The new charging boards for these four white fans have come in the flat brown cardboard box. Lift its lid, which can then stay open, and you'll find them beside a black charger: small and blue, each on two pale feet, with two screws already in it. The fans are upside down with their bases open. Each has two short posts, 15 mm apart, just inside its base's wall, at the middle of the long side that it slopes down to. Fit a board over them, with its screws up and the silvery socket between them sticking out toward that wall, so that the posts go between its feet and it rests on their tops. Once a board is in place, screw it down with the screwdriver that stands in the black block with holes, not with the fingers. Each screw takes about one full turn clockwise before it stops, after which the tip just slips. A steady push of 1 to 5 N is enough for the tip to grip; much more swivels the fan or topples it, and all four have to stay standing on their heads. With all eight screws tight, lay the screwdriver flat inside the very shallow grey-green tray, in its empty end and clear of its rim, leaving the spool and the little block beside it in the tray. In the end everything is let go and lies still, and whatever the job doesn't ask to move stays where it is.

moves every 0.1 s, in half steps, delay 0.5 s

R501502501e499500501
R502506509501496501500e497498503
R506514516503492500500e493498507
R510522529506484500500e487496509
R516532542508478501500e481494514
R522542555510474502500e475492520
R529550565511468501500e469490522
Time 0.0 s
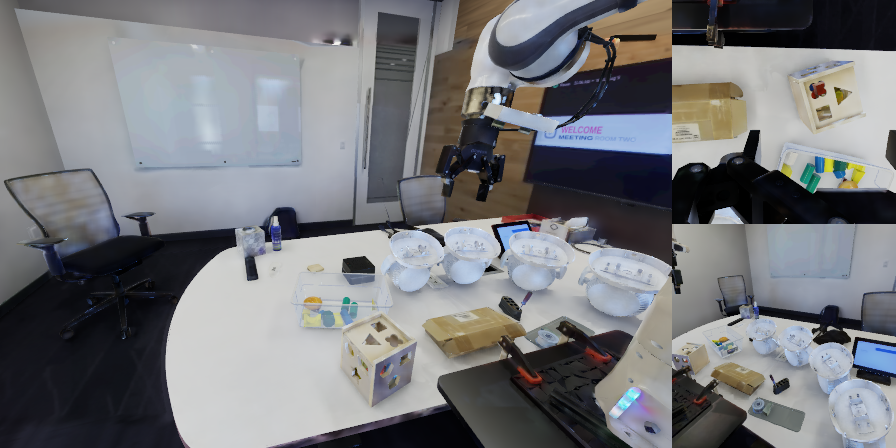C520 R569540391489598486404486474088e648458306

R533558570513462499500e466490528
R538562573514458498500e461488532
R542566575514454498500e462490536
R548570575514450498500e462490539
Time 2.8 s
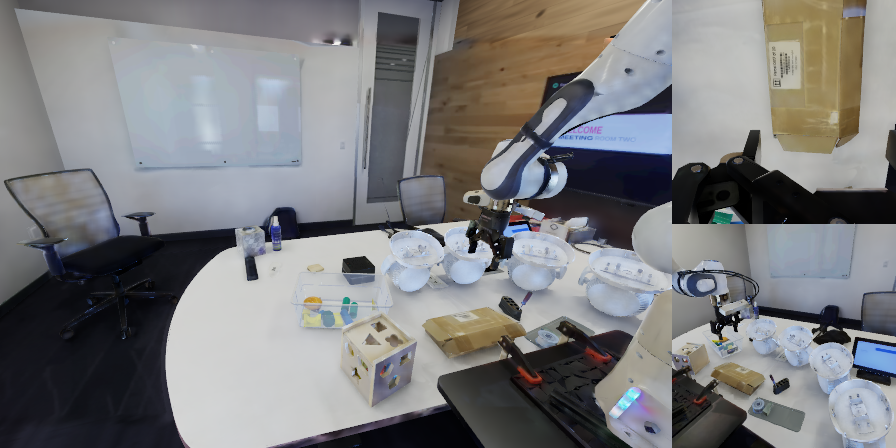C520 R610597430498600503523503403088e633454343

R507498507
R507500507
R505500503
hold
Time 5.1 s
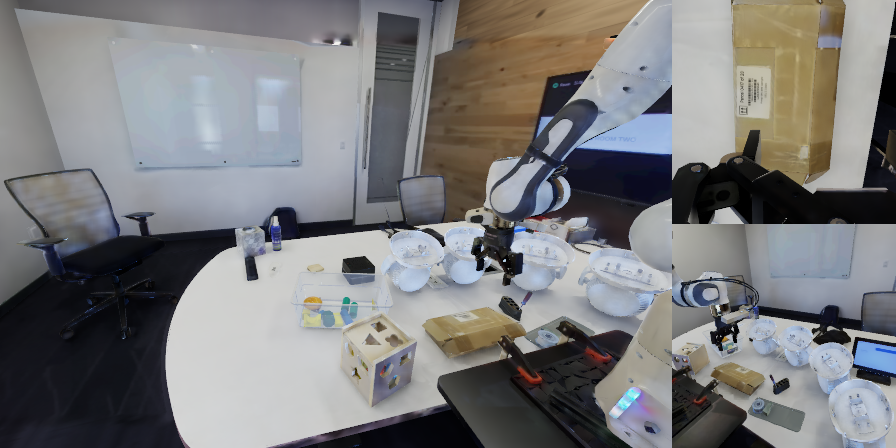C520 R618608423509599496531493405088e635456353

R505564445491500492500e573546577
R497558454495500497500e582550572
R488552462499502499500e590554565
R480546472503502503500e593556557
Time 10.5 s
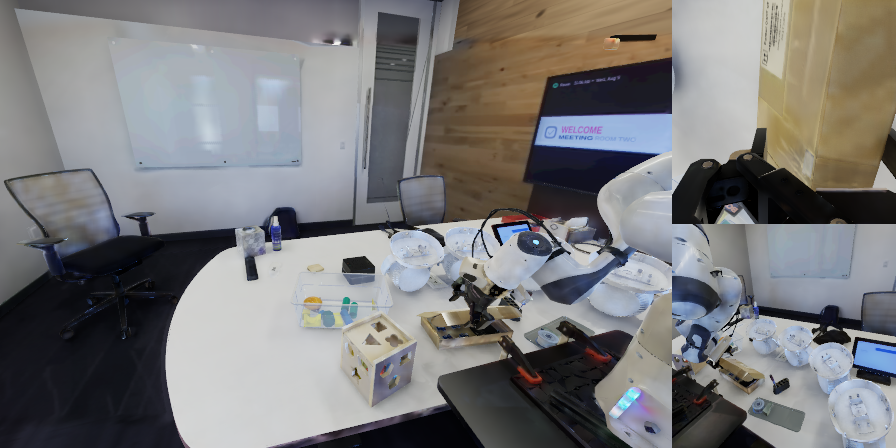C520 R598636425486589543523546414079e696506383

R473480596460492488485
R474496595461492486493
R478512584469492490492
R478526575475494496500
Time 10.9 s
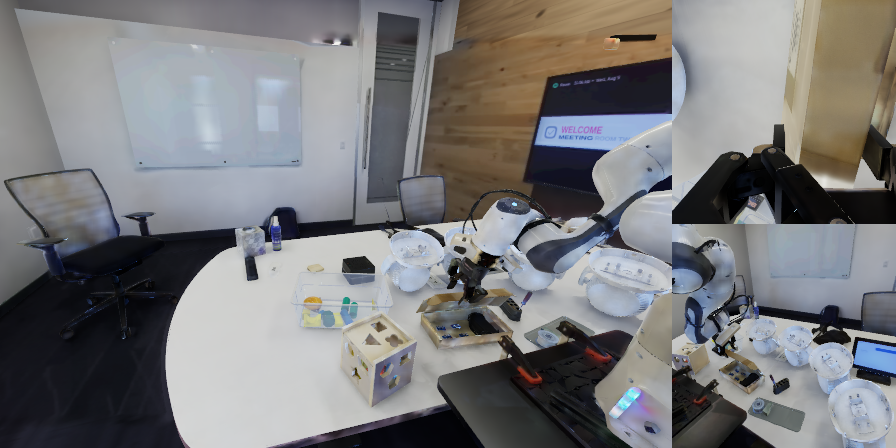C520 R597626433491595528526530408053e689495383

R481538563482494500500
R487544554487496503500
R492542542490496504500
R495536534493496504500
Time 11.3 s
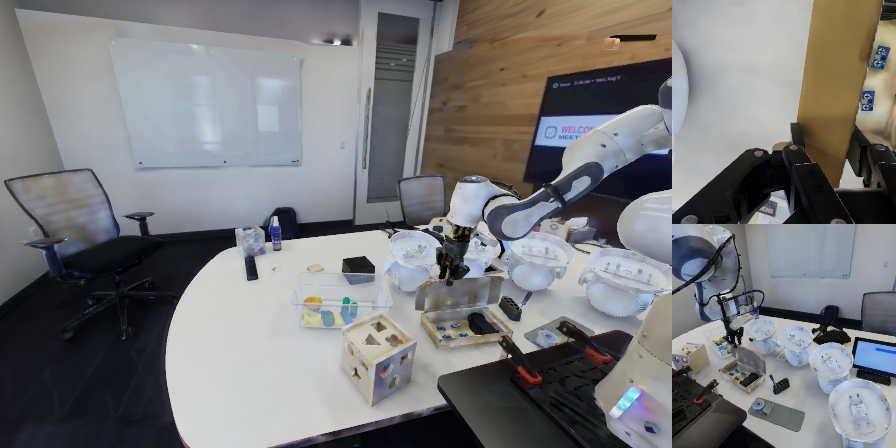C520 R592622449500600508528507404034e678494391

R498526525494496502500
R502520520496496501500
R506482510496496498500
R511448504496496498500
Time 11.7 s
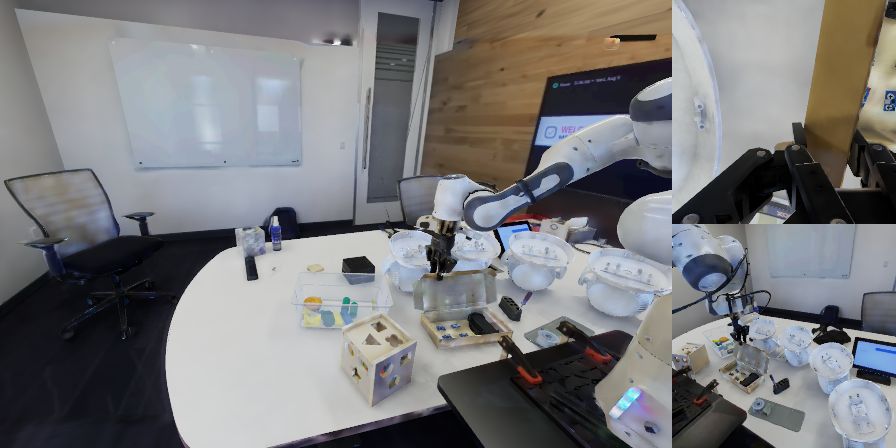C520 R589625456501600503529502404032e674500397

R519428488497506500500
R533420476497518500500
R554442458497534497500
R566468442499546496500
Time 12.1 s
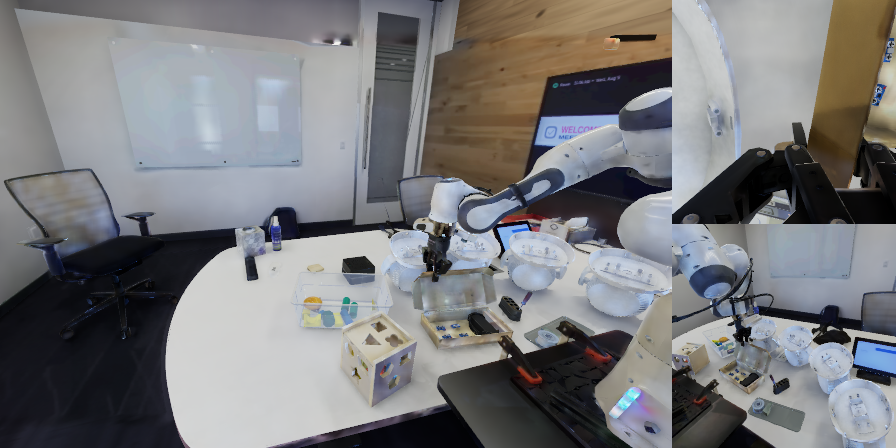C520 R588628459500600501528501404032e673504400

R571488432498552494510
R565496429497554497510
R559498431500556500507
R556498434501556501500
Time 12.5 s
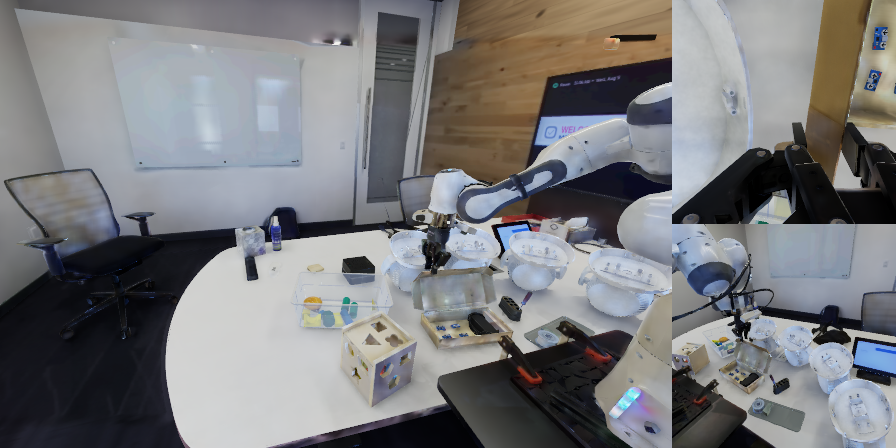C520 R586620460498600500523501403032e675501398

R555504438503556500500
R553510439501556499500
R547524445503558497500
R544534450503558497500
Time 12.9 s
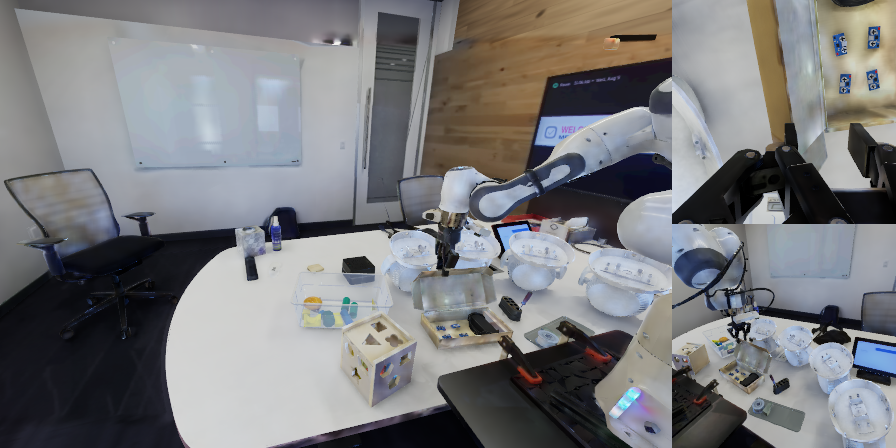C520 R594618452500600499497499400042e678495392

R536546460504556499500
R530550465504556499500
R521556473504556499500
R513558478504556499500
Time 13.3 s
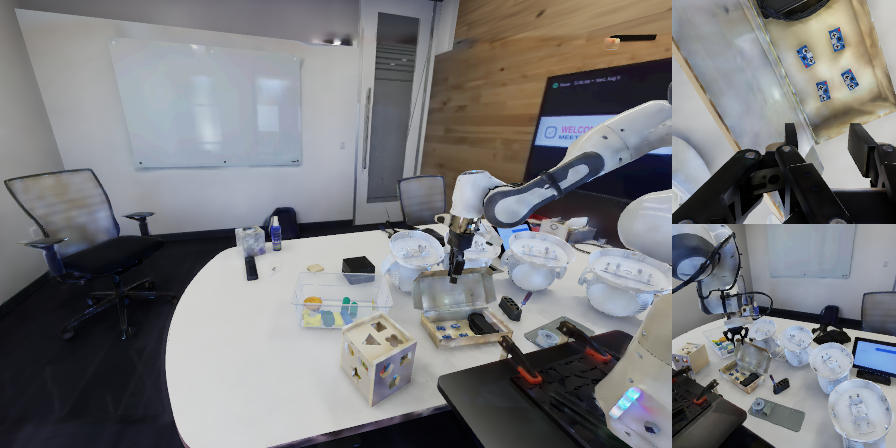C520 R599620443499600498469498405042e681491387

R505558485504556499500
R501560489503556500500
R500542494504538502500
R497542500503536503500
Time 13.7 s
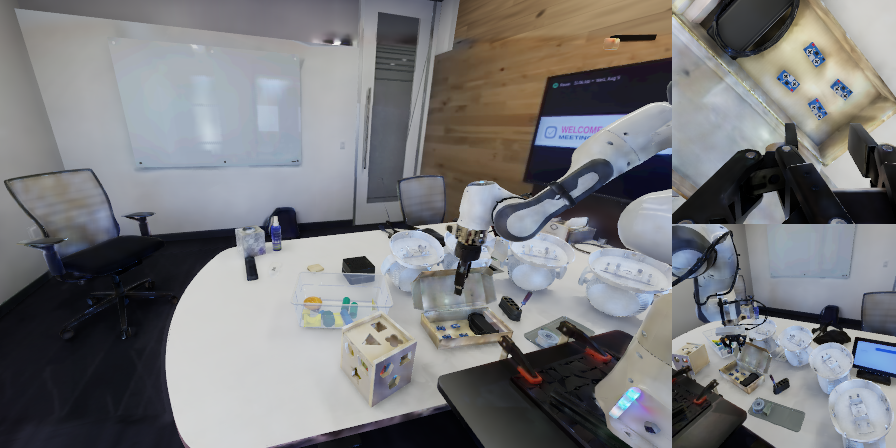C520 R603627437500600498442498418042e681490387

R496540501503534503500
R496542501501534504500
R496534501501524504500
R496530501501520504500
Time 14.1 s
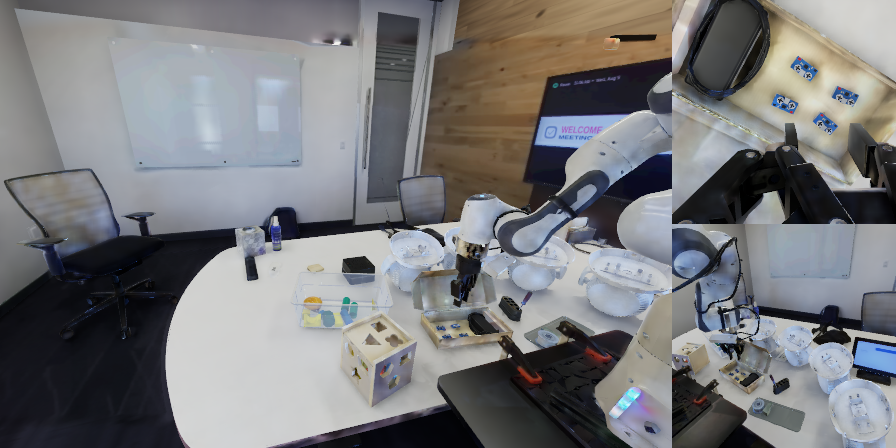C520 R603636433502600499422500438042e678492390

R497526503501520504500
R499526501501518504500
R499526501501518504500
R499526501501518504500
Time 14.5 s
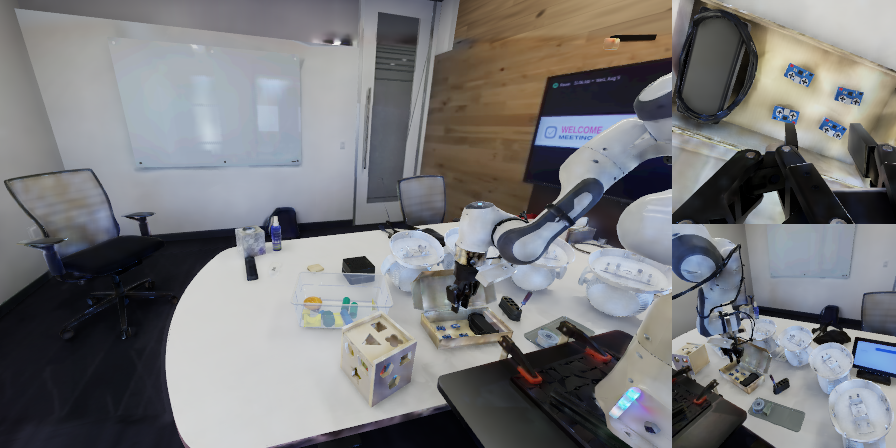C520 R603641432502600499412502452042e676495393

R497526500501518507500
R499522501501514507500
R499516501500508506500
R500510503
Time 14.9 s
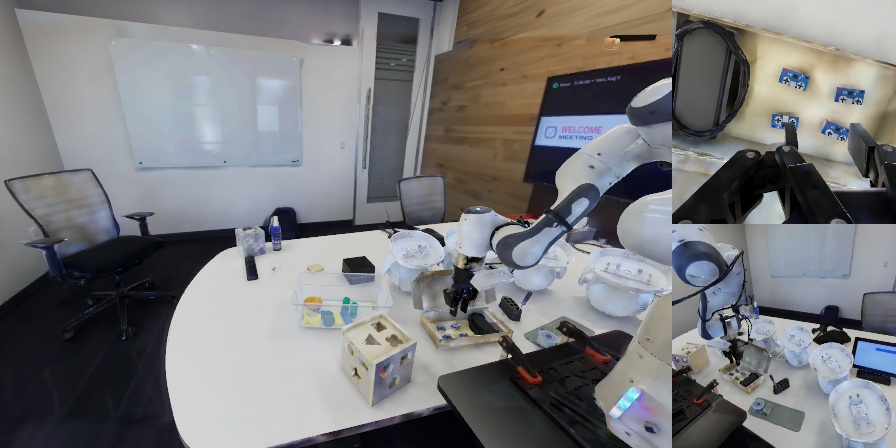C520 R602644432503600499408502461042e676498395

R500508503
R501506501
R501506501
R501504501
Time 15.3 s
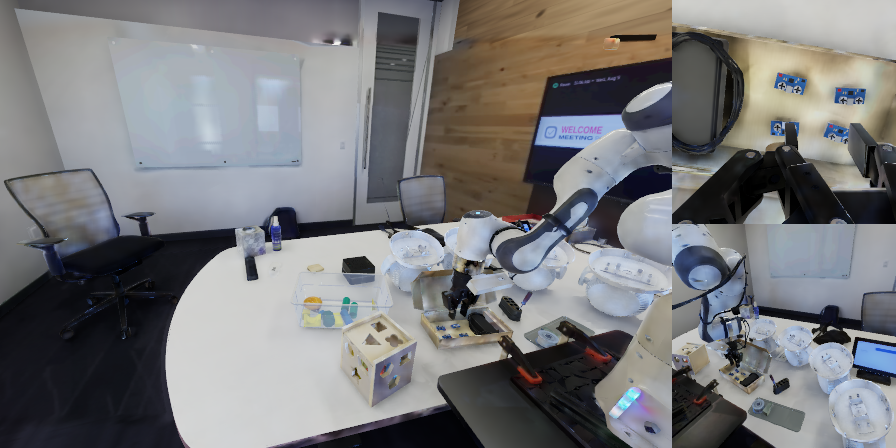C520 R602647432502600499405502469042e676500396

hold
hold
hold
hold
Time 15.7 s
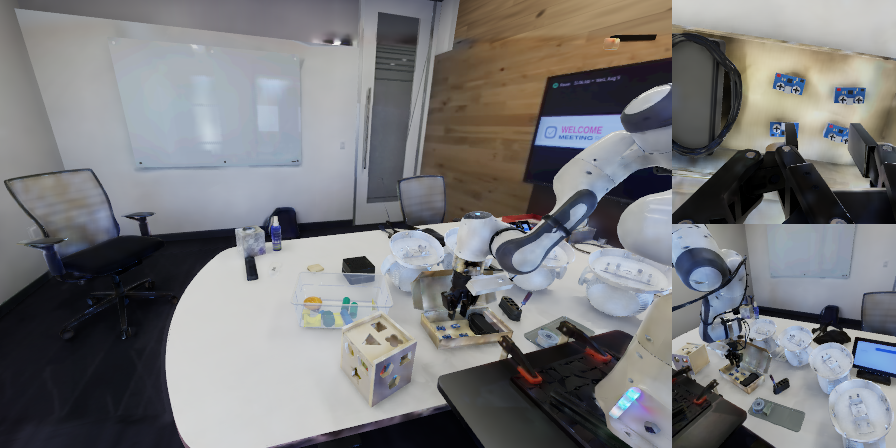C520 R602647432501600499405501470042e676500397

hold
R514510480
R524520460
R527548452
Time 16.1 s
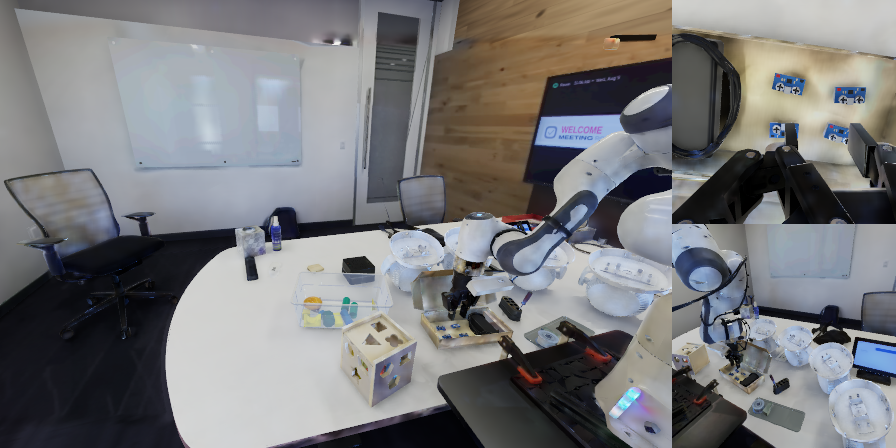C520 R602648432500600499405500470042e676501397

R521568452
R512568462
R503550468
R499528474
R500510476
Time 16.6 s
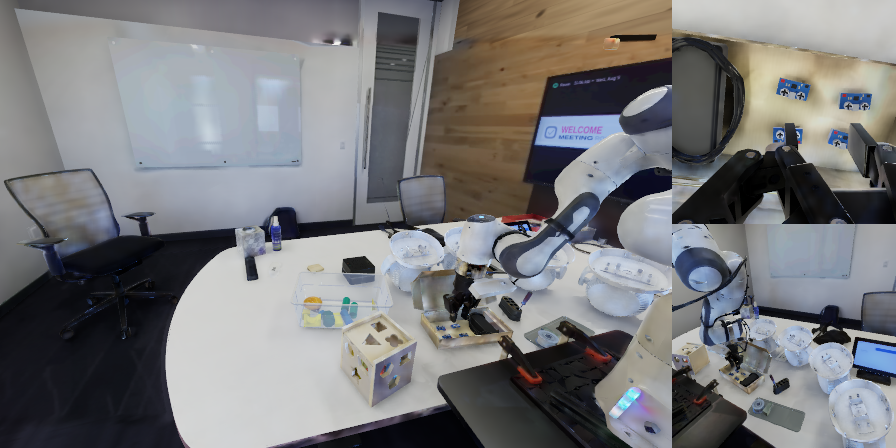C520 R604650430500600500405500469042e676501397

R503502473
R506498465
R510496459
R513494457
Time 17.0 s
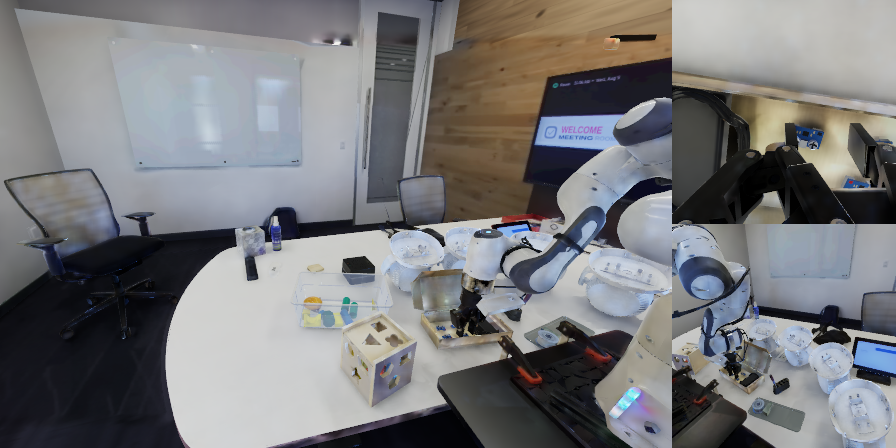C520 R608659424501600499405501468042e677506398

R514492458
R514490464
R512488471
R507476483
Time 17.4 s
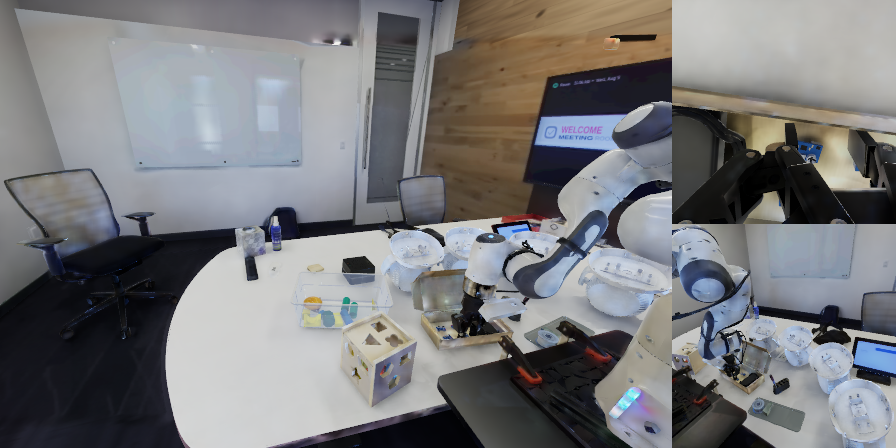C520 R608660422500600500405500468042e678507399

R505466493
R501448501
R498432510
R491430529
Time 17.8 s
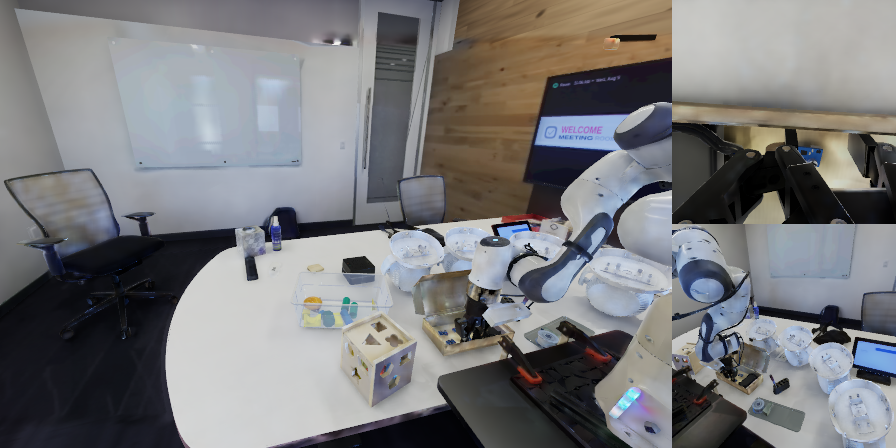C520 R609661418500600500405500468042e679507398

R489434539
R489446539
R492462536
R494474532
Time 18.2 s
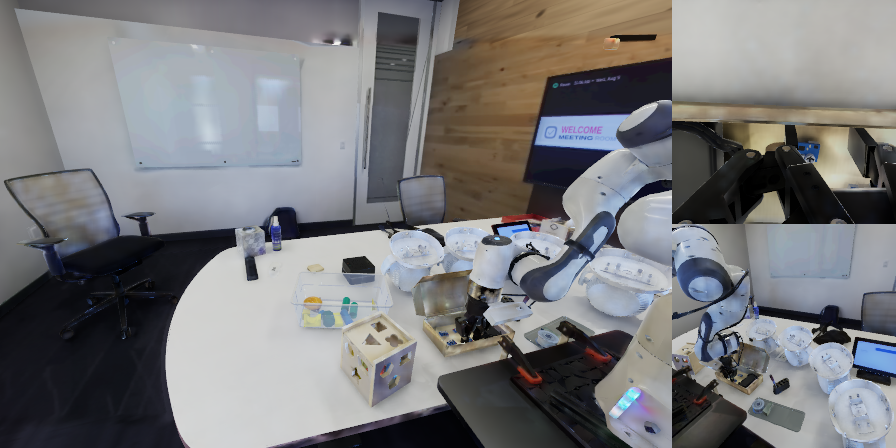C520 R608659418499600500405499469042e679506397

R495482528
R496486522
R497488518
R496490514498498494500
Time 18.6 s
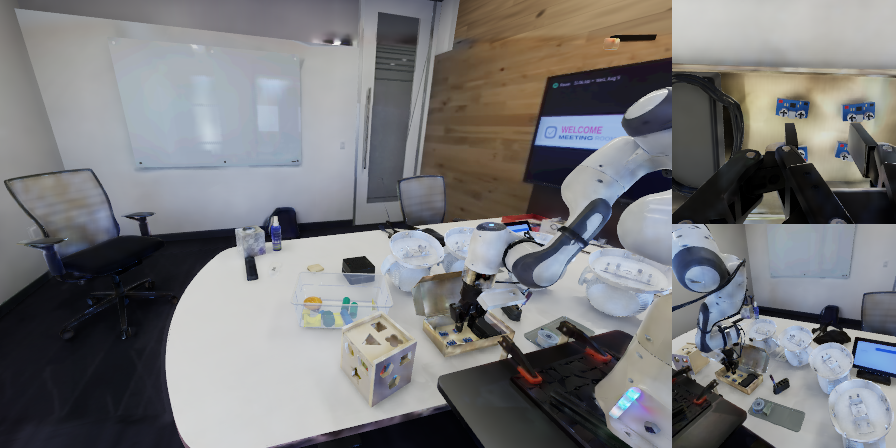C520 R604651425498600501405499470042e677501396

R496492514498498494500
R496492514498498494500
R498494513495498494500
R500494506495498494500
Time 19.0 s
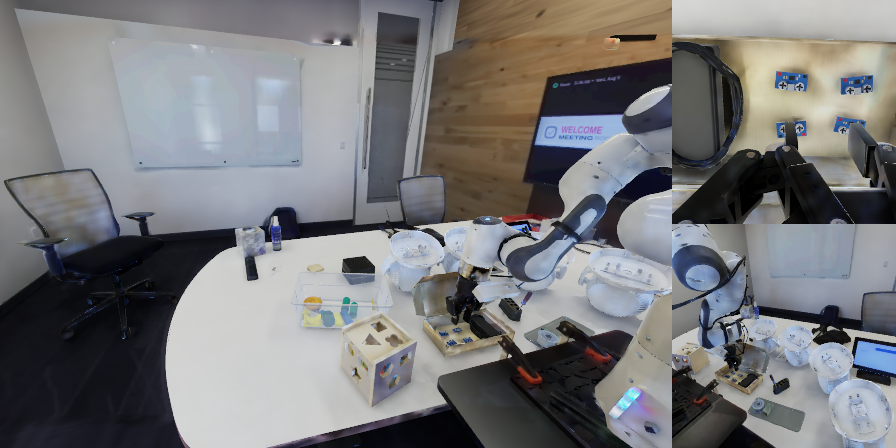C520 R603649429498600501405498470042e677500396

R501496501495498494500
R502498496496500496500
R503498495496500496500
R503498495496500496500
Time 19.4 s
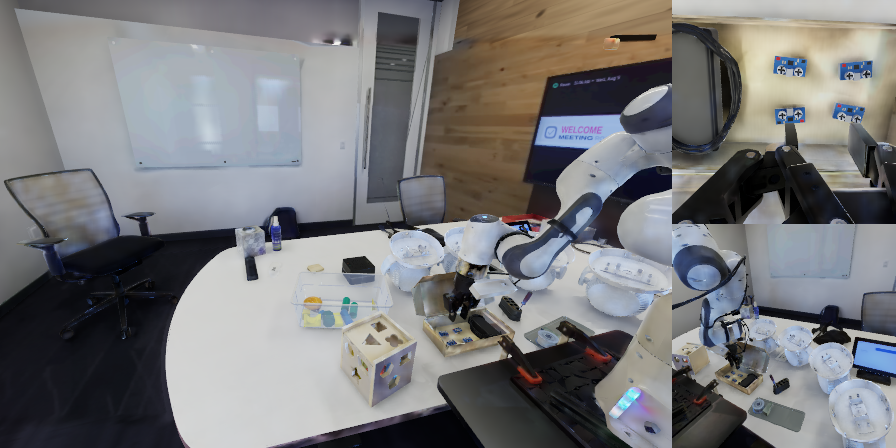C520 R602648432498600502405498470042e676500396

R503498495496500496500
R502498496495500497500
R502498496
hold
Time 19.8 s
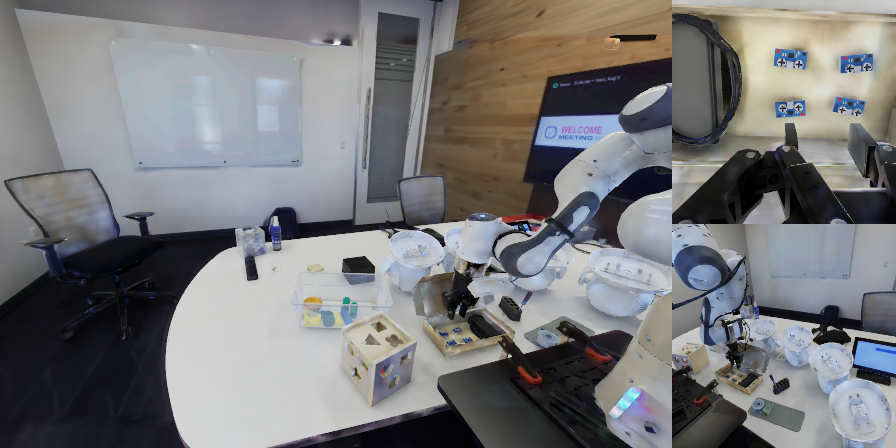C520 R602648433498600502405499470042e675500397

hold
hold
hold
hold
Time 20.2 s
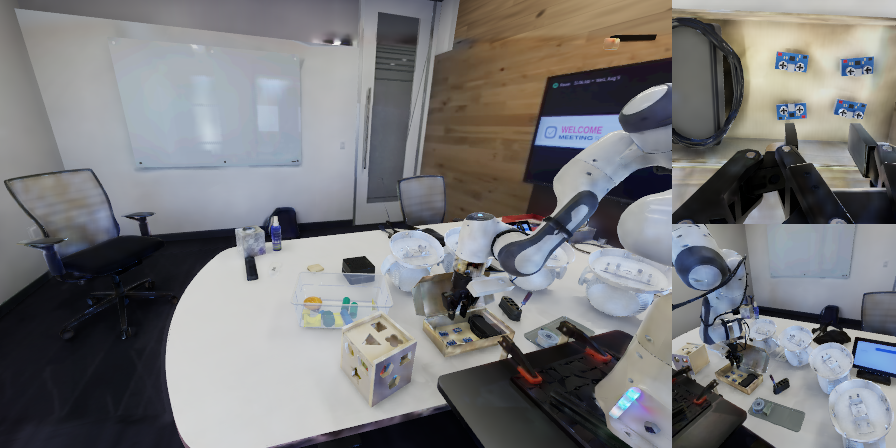C520 R602648432500600501405500470042e675500397

hold
hold
hold
hold
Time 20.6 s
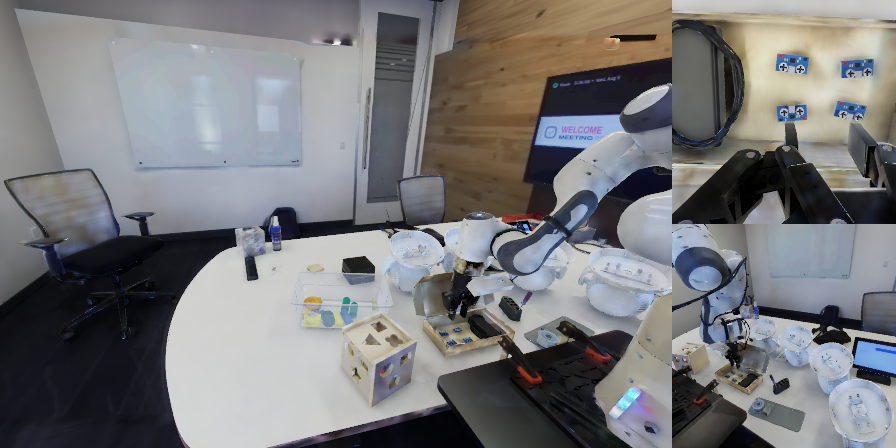C520 R602648432500600500405500470042e676500397

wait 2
R491514478501496499500
R480528456501492499500
R471542437501488499500
R470550430501490499500
R473548436501492499500
R483536456
R489534472
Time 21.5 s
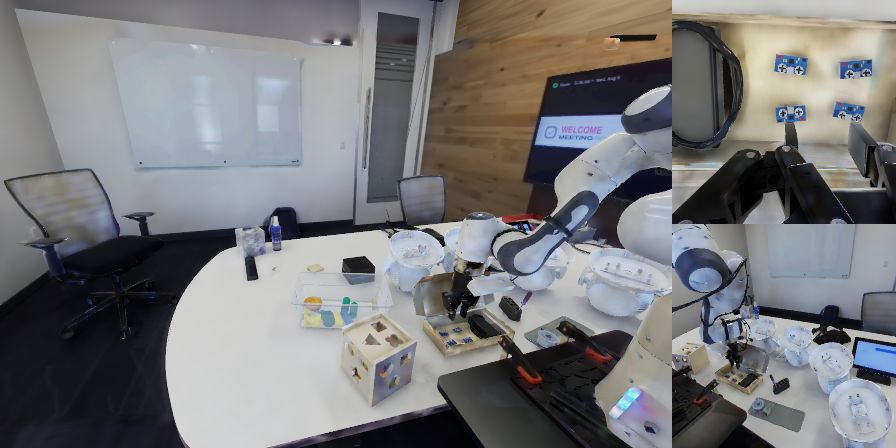C520 R602648431500600499405499469042e676501397

R497536484504498499500
R499536490
R499536493
R497532497
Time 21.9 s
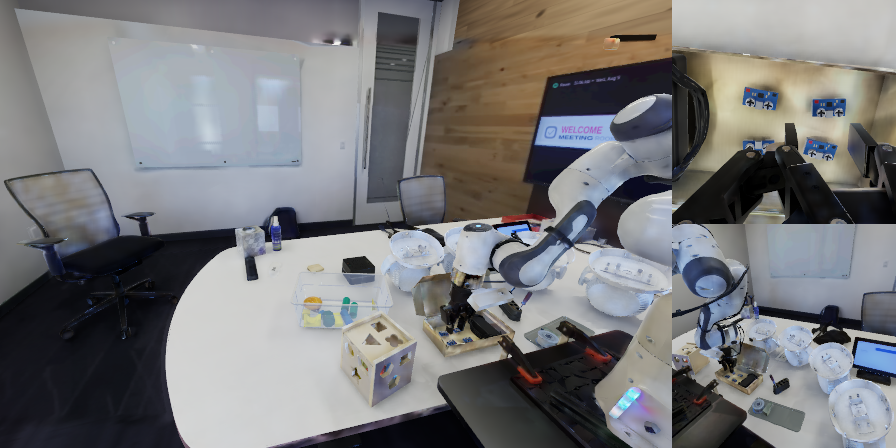C520 R597654422499600498407499463042e675505400

R497530500
R497530503
R497530503
R499530501
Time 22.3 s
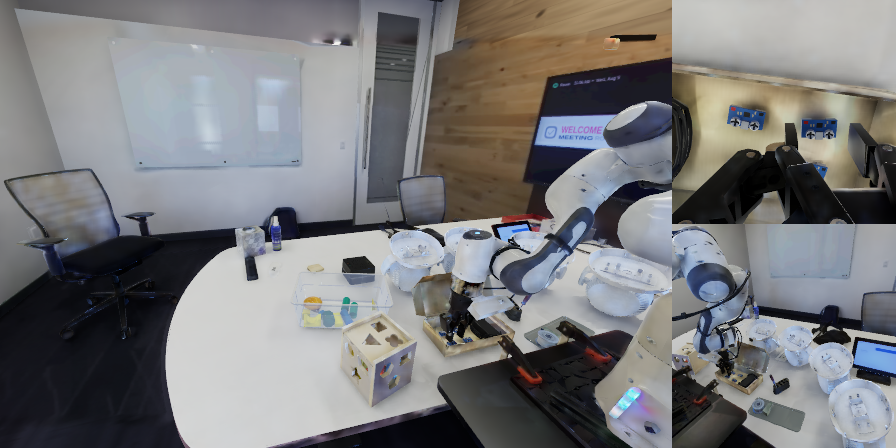C520 R596658419500600498408499461042e674508401

R499524501
R499520501
R499514501
R500512503
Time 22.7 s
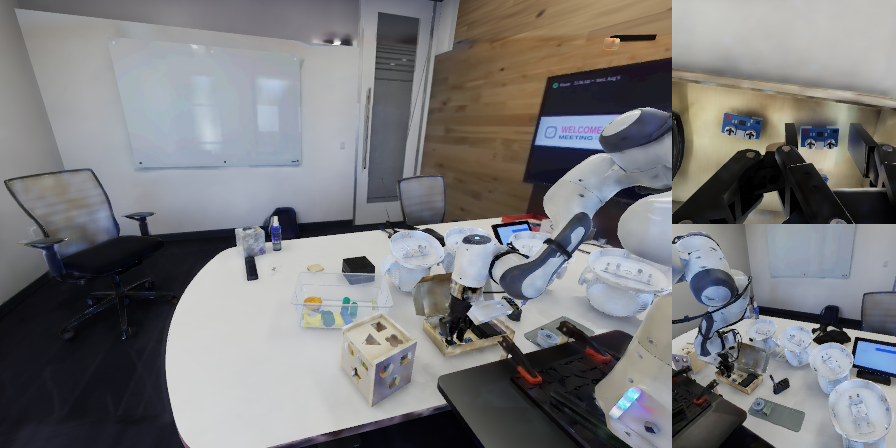C520 R596661418500600498408499460042e674511402

R501510501
R501510501
R500508500
R497504500
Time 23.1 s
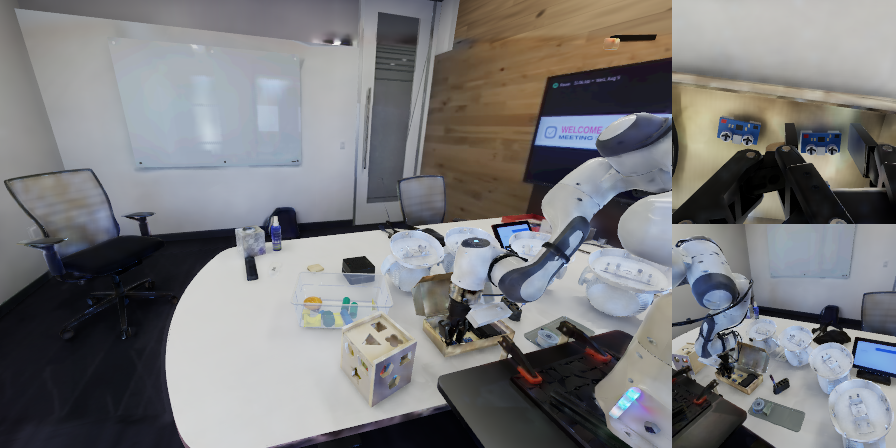C520 R596663418499600498408499461042e674513403

hold
hold
hold
hold
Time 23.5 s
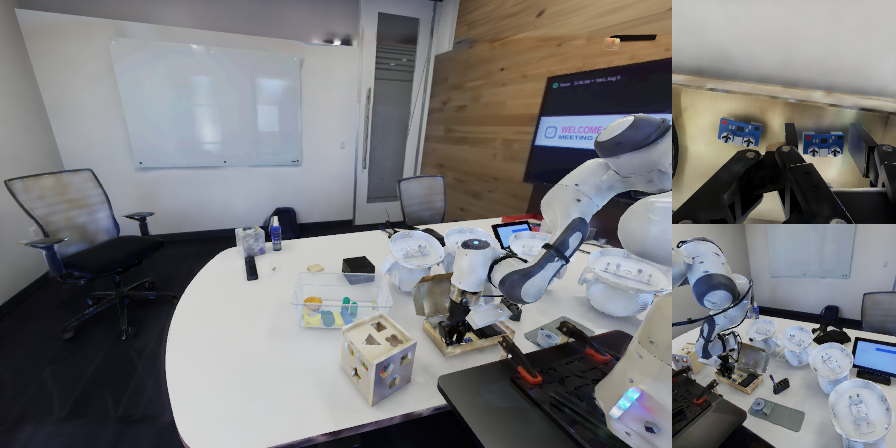C520 R596664418500600499408500461042e673514403

R500500500499500501460
R500500500499500501460
R503500500500500500462
R506502500499500499472
